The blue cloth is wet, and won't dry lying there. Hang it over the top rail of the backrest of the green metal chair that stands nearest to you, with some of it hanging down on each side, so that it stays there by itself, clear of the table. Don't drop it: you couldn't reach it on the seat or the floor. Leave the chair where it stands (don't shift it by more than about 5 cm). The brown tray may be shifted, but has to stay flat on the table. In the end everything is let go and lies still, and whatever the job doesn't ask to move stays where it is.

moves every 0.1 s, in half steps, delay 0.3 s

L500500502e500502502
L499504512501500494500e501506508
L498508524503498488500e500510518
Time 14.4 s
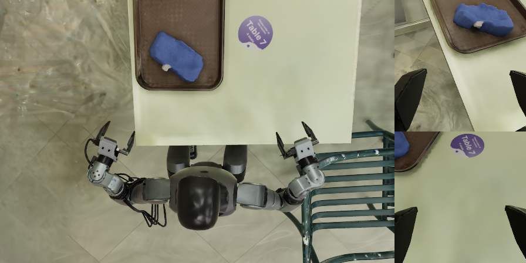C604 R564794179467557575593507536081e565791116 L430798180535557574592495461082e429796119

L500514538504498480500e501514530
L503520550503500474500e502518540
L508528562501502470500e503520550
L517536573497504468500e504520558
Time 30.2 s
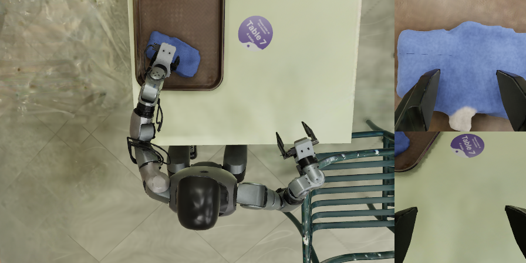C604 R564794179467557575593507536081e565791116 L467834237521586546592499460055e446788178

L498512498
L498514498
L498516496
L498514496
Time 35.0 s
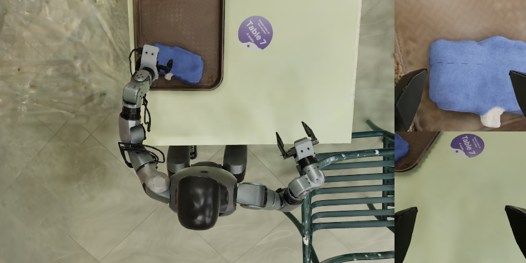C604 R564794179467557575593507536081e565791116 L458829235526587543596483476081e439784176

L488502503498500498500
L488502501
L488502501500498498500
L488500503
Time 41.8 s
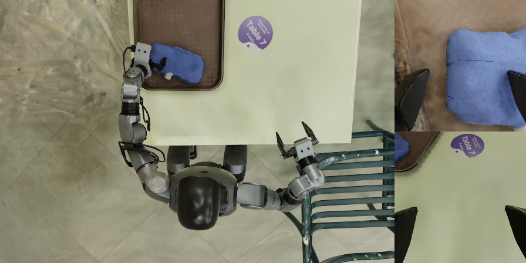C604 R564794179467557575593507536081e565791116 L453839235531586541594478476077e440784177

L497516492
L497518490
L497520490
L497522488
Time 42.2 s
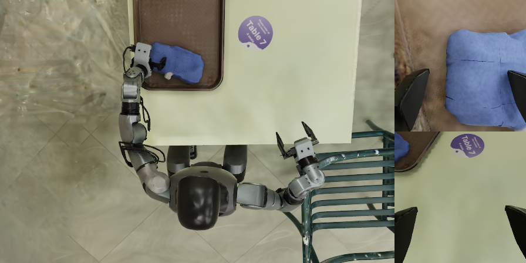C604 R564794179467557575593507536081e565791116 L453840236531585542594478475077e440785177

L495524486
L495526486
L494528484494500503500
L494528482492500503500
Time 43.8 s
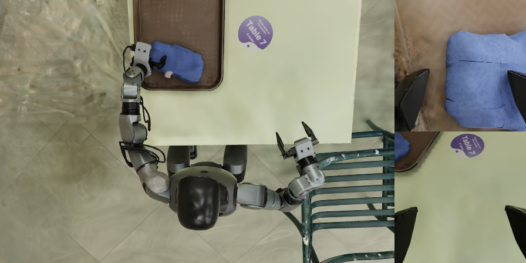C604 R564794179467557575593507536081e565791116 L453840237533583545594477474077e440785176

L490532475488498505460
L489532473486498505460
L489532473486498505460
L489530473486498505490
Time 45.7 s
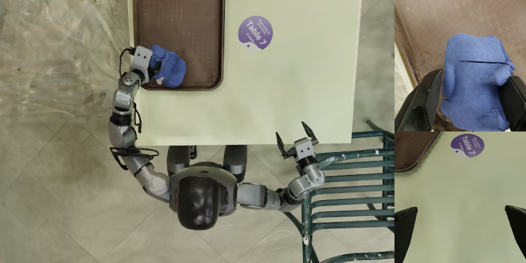C604 R564794179467557575593507536081e565791116 L459807234536582545588486455050e434773176

L505504491
L504500496
L504498498
hold
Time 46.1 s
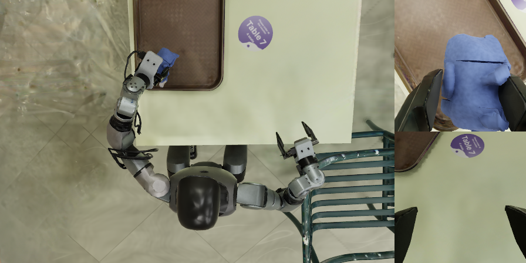C604 R564794179467557575593507536081e565791116 L464799232540581543582489444050e434768177

hold
hold
hold
hold
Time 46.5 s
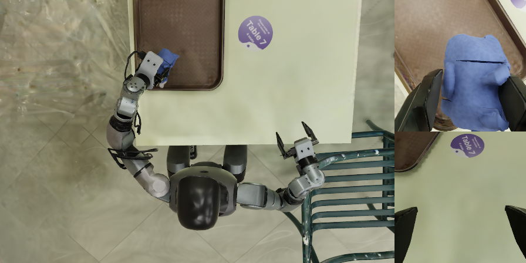C604 R564794179467557575593507536081e565791116 L464799232540581542582489444050e434768177

hold
hold
hold
hold
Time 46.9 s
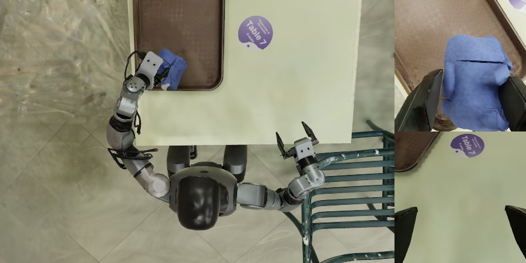C604 R564794179467557575593507536081e565791116 L464798231541581542582488444050e434768177

hold
hold
hold
L500500500500500500460
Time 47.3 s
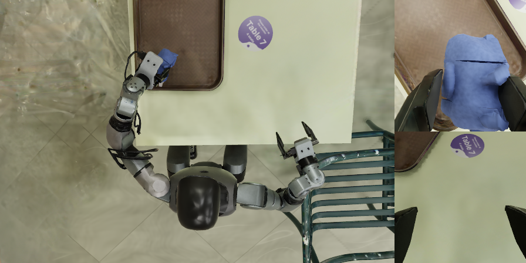C604 R564794179467557575593507536081e565791116 L464798231541581542582488444050e434768177

L500500500500500500460
L500500500500500500460
L500500500500500500460
hold
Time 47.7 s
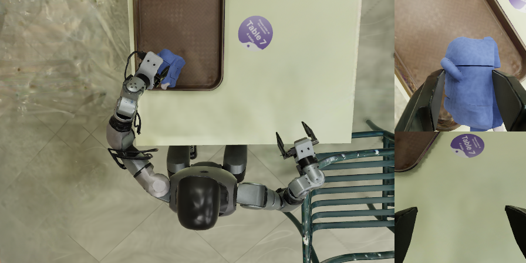C604 R564794179467557575593507536081e565791116 L464798231541581542582488444045e434768177

hold
hold
hold
hold
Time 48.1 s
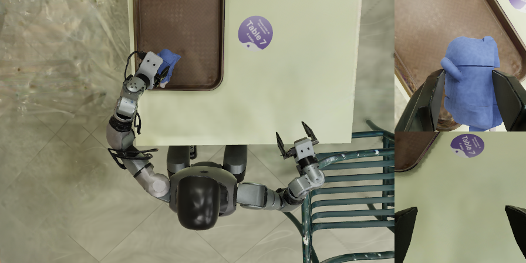C604 R564794179467557575593507536081e565791116 L464798231541581542582488444045e434768177

hold
hold
hold
hold
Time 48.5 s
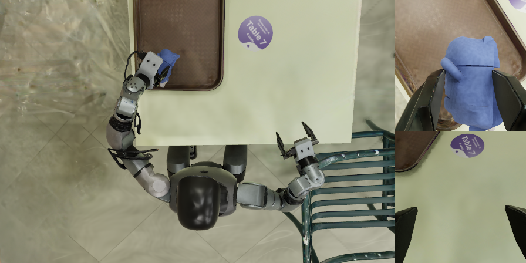C604 R564794179467557575593507536081e565791116 L464798231541581542582488444045e434768177

hold
hold
hold
hold
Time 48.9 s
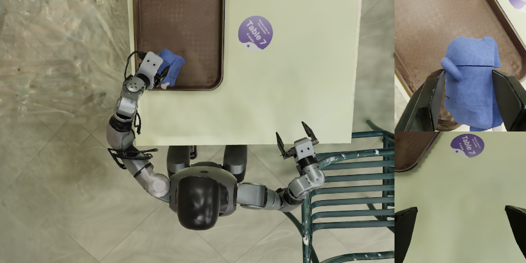C604 R564794179467557575593507536081e565791116 L464798231541581542582488444045e434768177

hold
hold
hold
hold
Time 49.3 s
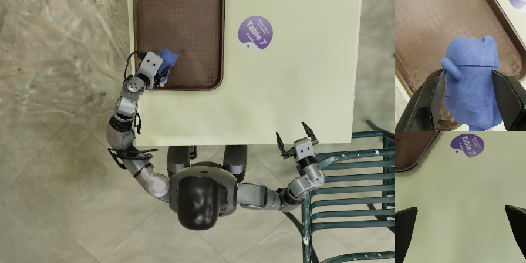C604 R564794179467557575593507536081e565791116 L464798231541581542582488444045e434768177

hold
hold
hold
hold
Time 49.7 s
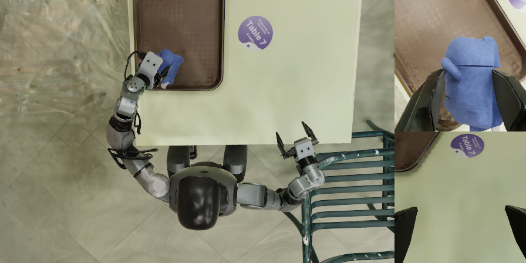C604 R564794179467557575593507536081e565791116 L464798231541581542582488444045e434768177

hold
hold
hold
hold
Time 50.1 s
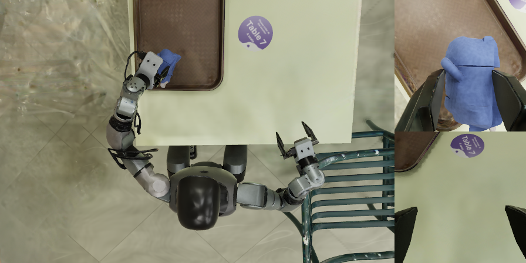C604 R564794179467557575593507536081e565791116 L464798231541581542582488444045e434768177

hold
hold
hold
hold
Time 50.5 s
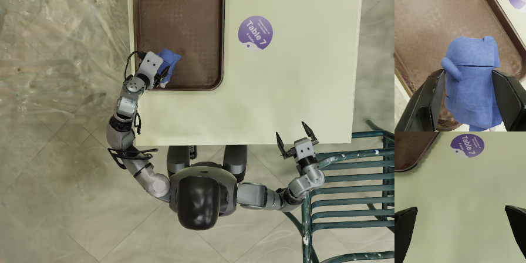C604 R564794179467557575593507536081e565791116 L464798231541581542582488444045e434768177

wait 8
L507498505504502500490e502502502
L529492513510512499490e509502505
L562480522522528498490e517502512
L597470525534548499490e526502518
L622460516542566500490e532502519
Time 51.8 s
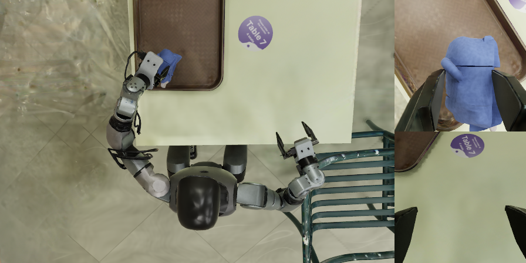C604 R564794179467557575593507536081e565791116 L466798232543580543580488442045e435768178

L642456496549582505490e536500523
L650462467549594511490e540498522
L647474438548604517490e542498520
L630488413545608524490e542496518
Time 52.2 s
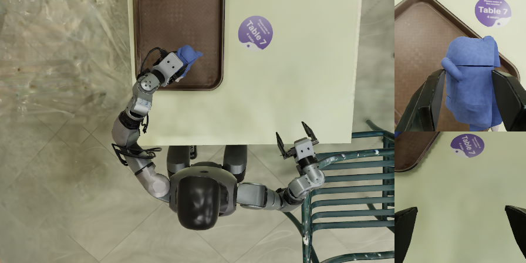C604 R564794179467557575593507536081e565791116 L487792234560569540554502416045e440769181

L603502404541604530490e540496514
L575514406535592533460e535496513
L547520423529572529478e527496509
L523516450520546520500e517498504
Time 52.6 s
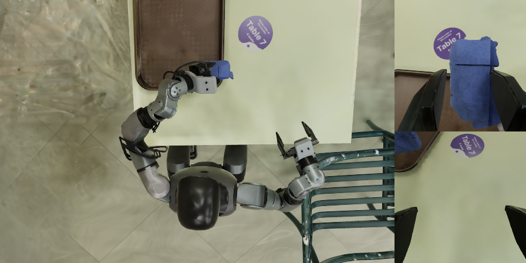C604 R564794179467557575593507536081e565791116 L511789220571569514491528404022e446768184

L510508477511522511500e508498501
L505502493504508504500
hold
hold
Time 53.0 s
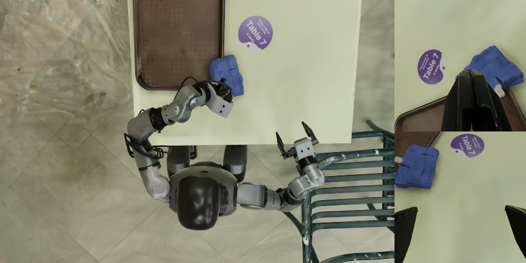C604 R564794179467557575593507536081e565791116 L516792210564577501459536416000e450768185

hold
hold
hold
hold
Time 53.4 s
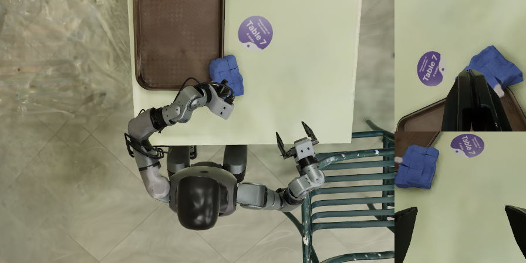C604 R564794179467557575593507536081e565791116 L517792209563577500456536418000e450768185

hold
hold
L502500500e500500500
L508504501498494496500e504500502
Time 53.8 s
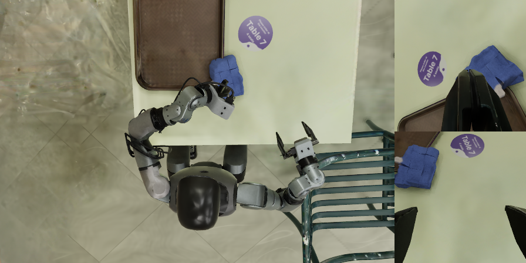C604 R564794179467557575593507536081e565791116 L517792210563577501456537418000e451768185

L516510502491488493500e508502501
L525516506485480489500e512504503
L531524505481476490500e516506502
L531534509479468490500e518508502
L527544511477462494500e520508502
L521554510476458498500e522508502
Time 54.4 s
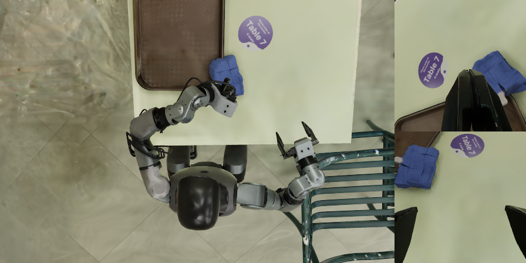C604 R564794179467557575593507536081e565791116 L520793211566575503464535414000e452768186

L511564509476456504500e522510502
L501572506477456510500e522510502
L490578501480458518500e524510500
L479582494480460524500e524510500
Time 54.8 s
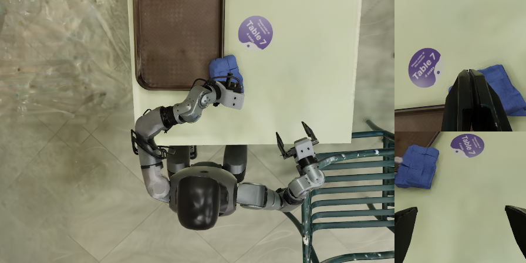C604 R564794179467557575593507536081e565791116 L526802213567573511489524404000e457770186

L471582487483464530500e524510500
L464578481487468531500e522510498
L460568480489474531500e520510498
L460558478491480531500e516508498
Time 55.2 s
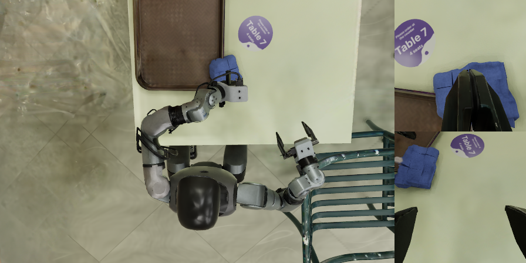C604 R564794179467557575593507536081e565791116 L525813213556581517508516402000e461771186

L464548479493484527500e514508499
L470538481496488522500e510506499
L479524486497494514500e506504499
L487516489497498508500e502504500
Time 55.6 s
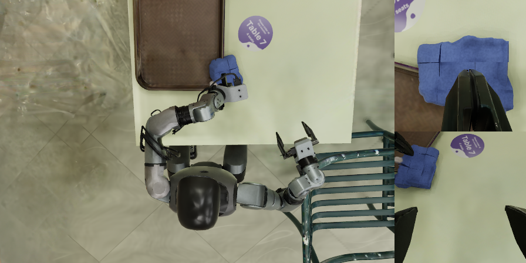C604 R564794179467557575593507536081e565791116 L518824210536591521521514403000e464773186

L493508495
L495506494
L495506494
L495506494
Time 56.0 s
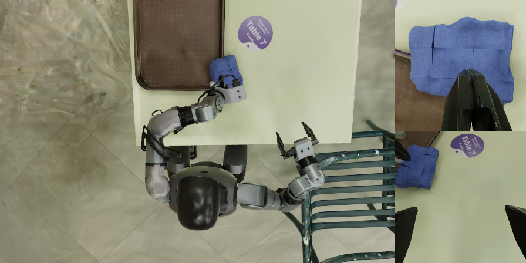C604 R564794179467557575593507536081e565791116 L516827209531593522522515404000e466773186

L497504494
hold
hold
hold
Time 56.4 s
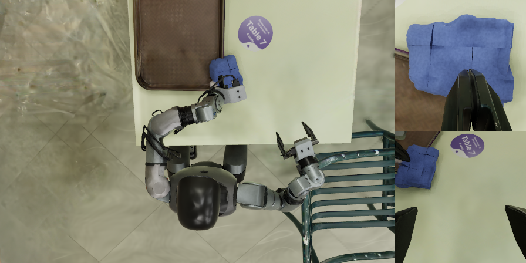C604 R564794179467557575593507536081e565791116 L516827209530593521523515404000e466773186

hold
L500504500500500500528
L500506500500500500528
L500508502500500500518
L502506502
L502508502
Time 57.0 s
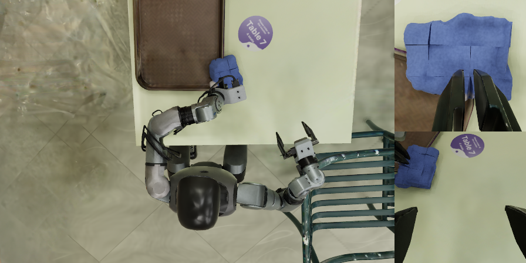C604 R564794179467557575593507536081e565791116 L516828208530593520522514404017e466773186

L502508502
L502508502
L502506504
L502504504
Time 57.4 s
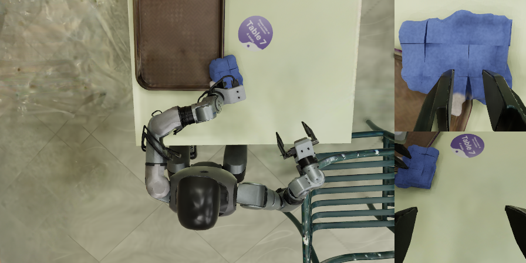C604 R564794179467557575593507536081e565791116 L515829208530593519523513403027e465774186

L502506504500500500523
L502506502500500500523
L502508502502500500512
L502508502
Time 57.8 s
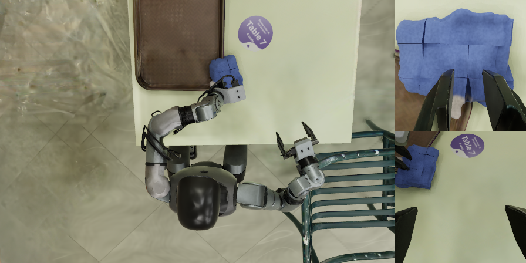C604 R564794179467557575593507536081e565791116 L515830208530593519523513403038e466775186

L502508504
L504506504
L502506504
L502506504
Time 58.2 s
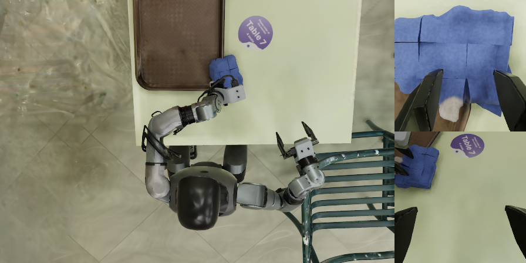C604 R564794179467557575593507536081e565791116 L515832207530594519523512403049e466776185

L502506504
L502508504
L502508502
L502508502
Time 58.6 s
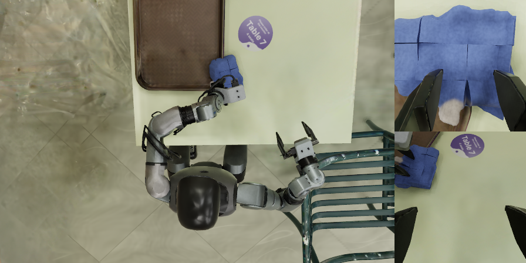C604 R564794179467557575593507536081e565791116 L515833208530593520523513404049e466776185

L500508502
L500510500
L500510500
L498512500
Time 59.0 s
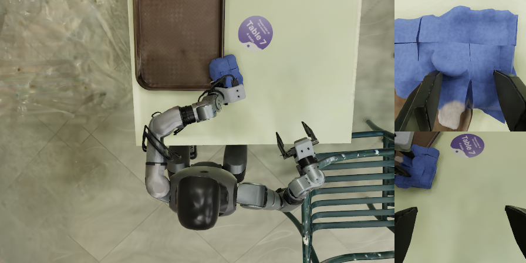C604 R564794179467557575593507536081e565791116 L516834208530593520523514404049e466777185

L498514498
L500500500
L500500500500500500500
hold
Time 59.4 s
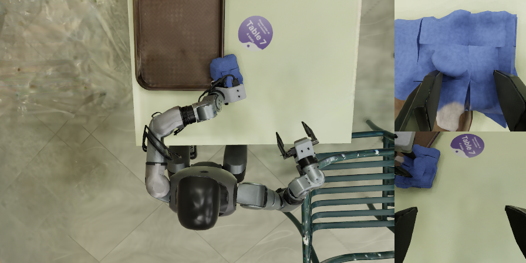C604 R564794179467557575593507536081e565791116 L517834208531593521522514404049e466777185

hold
L498506500
L498512500
L497512488498502500500
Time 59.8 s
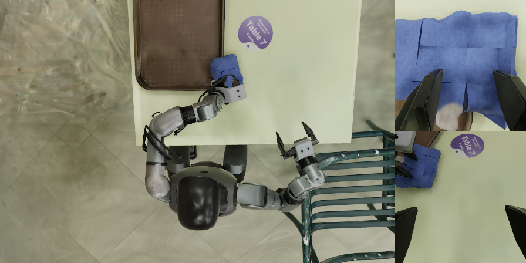C604 R564794179467557575593507536081e565791116 L517834208531593521522514404049e466777185

L495512474496504500500
L494512462494508503500
L496512456492508503500
L493514452490508503500
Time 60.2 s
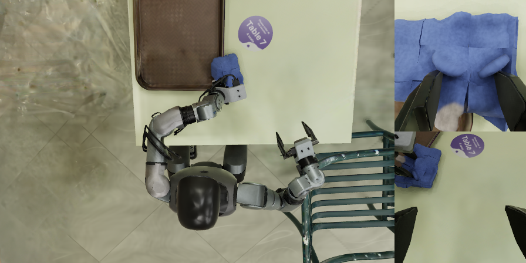C604 R564794179467557575593507536081e565791116 L517835208533592522522516404050e466778185

L493514450488508503500
L493516448488510503500
L491516453488508503500
L491516451488508503500
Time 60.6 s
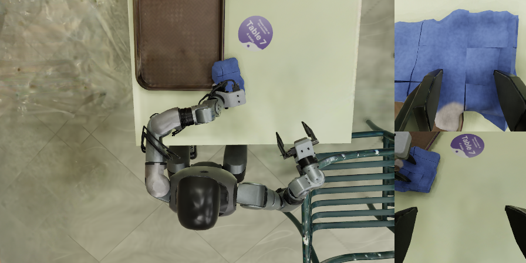C604 R564794179467557575593507536081e565791116 L517835204534592521518515403050e464779184

L491516449488510505500
L489514449488510505500
L489514447488510505500
L489514447488510505500
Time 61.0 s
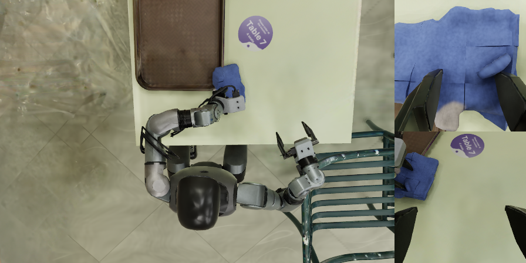C604 R564794179467557575593507536081e565791116 L517835198536592517514513402050e463781184

L491516447488510505500
L489516447488510505500
L489516451488508505500
L487514449486510505500
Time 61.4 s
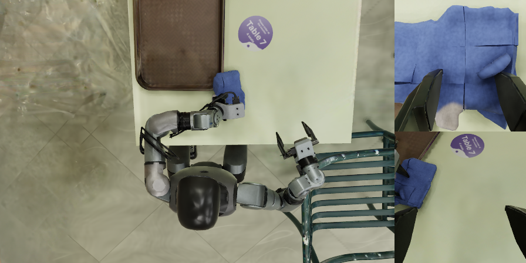C604 R564794179467557575593507536081e565791116 L517835193536592514510511401050e462782184

L487512453488510505500
L489512447488510505500
L489512445488510505500
L488512443488510505500e498502498
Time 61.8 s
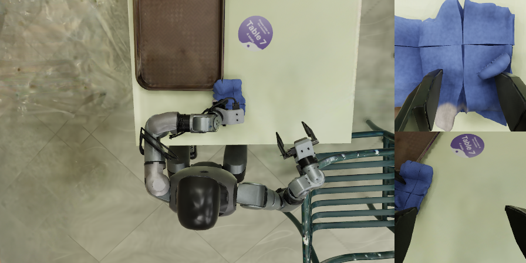C604 R564794179467557575593507536081e565791116 L517836187537592510505508401050e461784183

L488512443486512505500e500500500
L490512443486512505500
L489512449488510505500
L488482461490508505500
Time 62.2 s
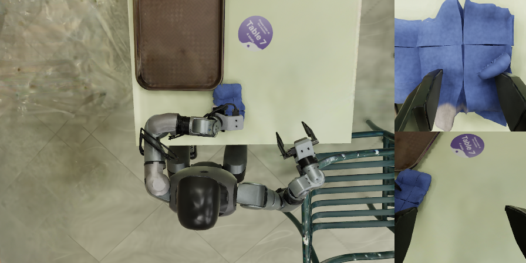C604 R564794179467557575593507536081e565791116 L517836181538592507502506400050e461784183

L489452469490506505500
L497456492490504501532
L510472515489500493532
L507492527489500493518e487478507
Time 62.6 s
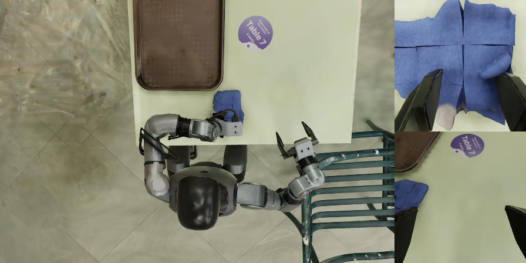C604 R564794179467557575593507536081e565791116 L515835176535594502498503400050e461784183

L510494537493498493500e487474507
L511496531493498493500
L508500525493498493500
L506500525495498494500
